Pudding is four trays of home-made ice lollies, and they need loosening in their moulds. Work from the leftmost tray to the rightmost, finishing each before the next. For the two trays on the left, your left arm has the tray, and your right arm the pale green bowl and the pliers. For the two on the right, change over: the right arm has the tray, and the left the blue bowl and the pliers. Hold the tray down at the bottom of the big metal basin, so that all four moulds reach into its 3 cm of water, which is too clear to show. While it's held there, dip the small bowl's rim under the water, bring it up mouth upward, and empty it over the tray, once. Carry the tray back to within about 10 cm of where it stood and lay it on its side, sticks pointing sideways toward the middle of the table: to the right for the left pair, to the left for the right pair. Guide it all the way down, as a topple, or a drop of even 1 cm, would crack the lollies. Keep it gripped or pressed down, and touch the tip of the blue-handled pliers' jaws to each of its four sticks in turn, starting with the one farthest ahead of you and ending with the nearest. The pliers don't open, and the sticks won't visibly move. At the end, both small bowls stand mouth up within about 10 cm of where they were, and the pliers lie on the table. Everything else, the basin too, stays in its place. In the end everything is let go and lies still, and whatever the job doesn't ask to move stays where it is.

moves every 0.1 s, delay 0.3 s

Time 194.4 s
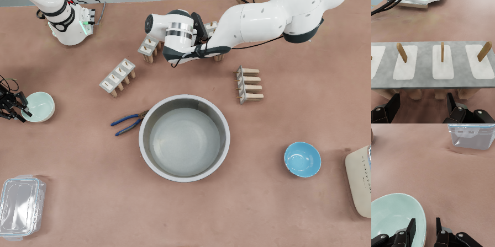C572 R326753337556566450422521441035e351611397 L522757427568570522530501405073e578654389

L502499499
L503499499
L506499499
L509499499
L512499499
L515499499
L515500499
L516500499
L514500499
L512500499
L510500500
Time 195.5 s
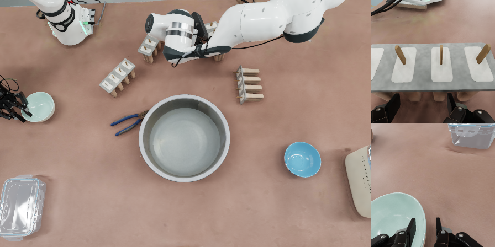C572 R326754337556566450422521441035e351611397 L523757427568570522530500405073e578654389

L509500500
L507501500
L504501500
hold
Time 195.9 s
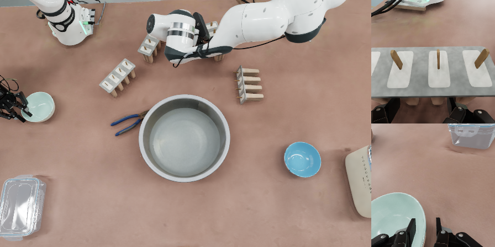C572 R326754337556566450422521441035e351611397 L525757427569569521529500404073e580653388

hold
hold
L498500501
L498500501
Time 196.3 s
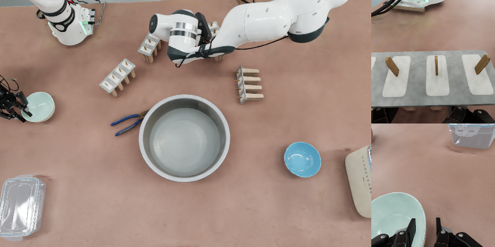C572 R326754337556566450422521440035e351611397 L526757427568570521530500404073e581652388

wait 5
R500500499500500500465 L499500501500500500460
R500500499500500500465 L499500500500500500460
R500500499500500500467 L499500500500500500460
R500500500500500500483 L499500500500500500460
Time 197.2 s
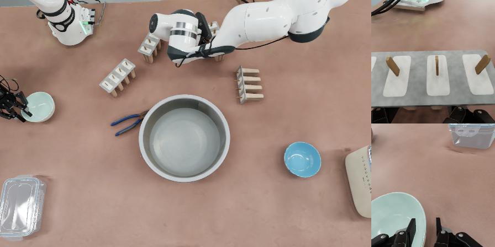C572 R326754337556566450422521440034e351611397 L526757427568570521530500405072e581652388

R500501500500500500493 L500500500500500500460
R500501500500500500493 L499500500500500500460
R500501500500500500493
hold
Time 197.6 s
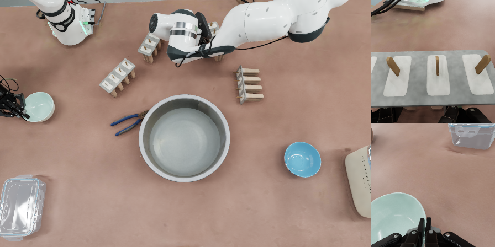C572 R326753337556566450422521440007e351610398 L526757427568570521530500405061e581652388

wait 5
R500499500 L500498500
R500497500 L500496500
R500486500 L500485500
R500475500 L500474501
R503461497502500501493 L501455500
R507450493502501502493 L504438498
R518446487505502504493 L506424495500495497490
R528446483507503506493 L508417492500490495490
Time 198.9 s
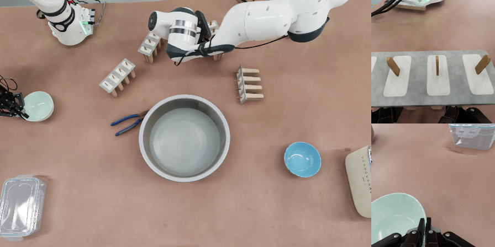C572 R326751337556567452423521440007e351609400 L524755428567571521529500404061e582651388

R540450478509504508493 L507419483499480493490
R547454475510504510493 L503423476498472492490
R554457473509504511493 L497430464497462492490
R558459472508503513493 L491435456496456492490
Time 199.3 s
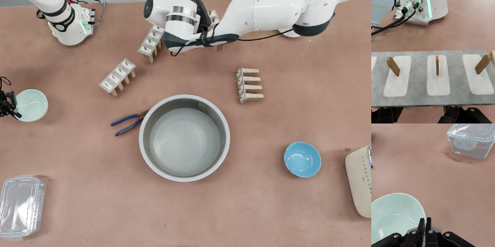C572 R328739333550575457421520442007e352600414 L523736426567571522534498406061e585644389

R562460472506503514493 L485442447494451494490
R565462472504502515493 L480448440492449496490
R569464474501501515493 L475458433491447500490
R572467476499501515493 L470465428490446503490
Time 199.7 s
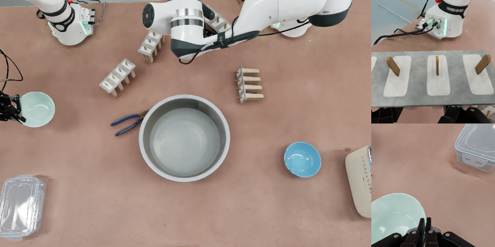C572 R343727324536587466417514447007e351595429 L522718415559570540565488425061e593635390

R576471478497500515493 L468473423490445505490
R578474479496500514493 L468478420491445507490
R578478480493500513493 L469486418493444508490
R577482480492501513493 L471491416495444509490
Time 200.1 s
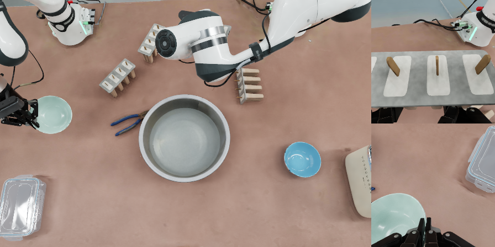C572 R365716316520592467415499448007e352593435 L514708394532576556594482471061e603631389

R577489480490501512493 L475500416498444509490
R578495480489502511493 L478507417500444510490e527491504
R579503478488502509493 L483519421502444510490e525494503
R580509478487503507493 L488528423502445509490
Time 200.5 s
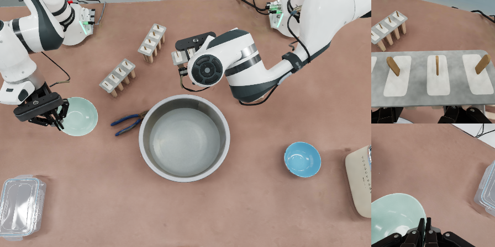C572 R392706312507591459417483448007e356593436 L505706367492584554595490529061e613628389

R582514478486503504493 L494538428503447508490
R584517479484503502493 L497544432504448507490
R582519482484504501493 L499549440505452508490
R580520483483504500493 L500553445506455508490
